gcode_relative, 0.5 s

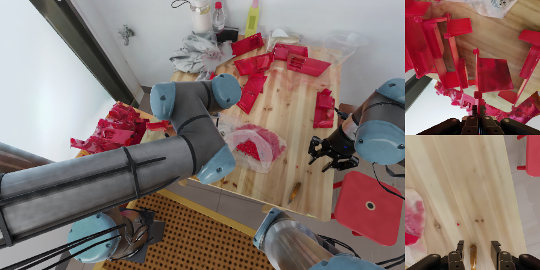R 303 -316 259, -26 14 -96, -47 -88 0, 40. L 379 187 316, 9 61 -79, -95 -18 -25, 3. Camera 81 -12 921, 39 13 -91, 14 -99 -8

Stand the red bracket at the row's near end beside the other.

T1 G91 G1 X-40.5 Y24.6 Z-8.1 A0.0 B0.0 C0.0 S40.5
T2 G91 G1 X-3.6 Y-4.2 Z-36.7 A-0.4 B0.0 C-0.4 S0.0
